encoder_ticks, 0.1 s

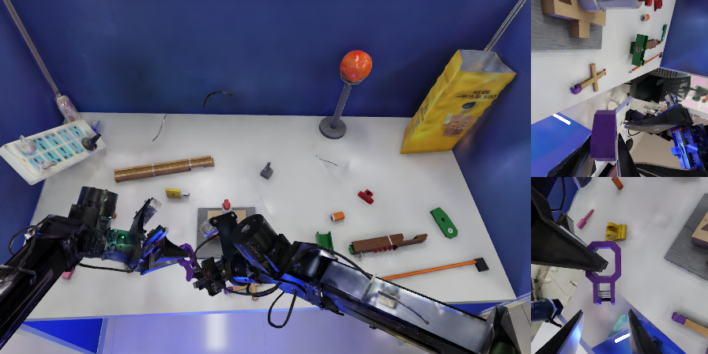R joints 54 85 62 -22 -14 31, 224 56 172, 20 70 -69, 51 -67 -53, 37. L joints -13 80 55 -42 53 -30, 257 104 162, 4 -83 -56, 12 -55 83, 15. Camera -2 9 853, 54 -10 -84, -6 -99 8
2666,3011,2756,1794,1894,2399,37,1901,2960,2679,1568,2650,1703,15

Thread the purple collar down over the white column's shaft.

2669,3023,2757,1808,1898,2401,37,1901,2963,2679,1569,2650,1704,0
